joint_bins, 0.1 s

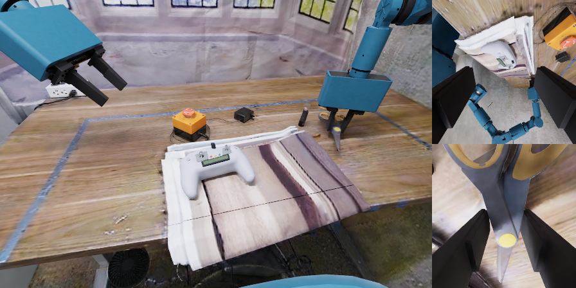R joints 46 79 75 69 3 67 6, 492 -456 42, -1 0 -100, -43 -90 0, 30. L joints -46 73 45 -59 -2 -89 83, 462 122 219, -23 -63 -74, 94 -34 0, 60. Torso joints 0. Base. Head -10 39. Camera 58 -10 386, 76 -15 -63, -19 -98 0

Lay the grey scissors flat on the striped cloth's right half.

129 128 128 128 128 129 128 0 128 128 128 128 128 128 128 214 128 128 128 128 128 128
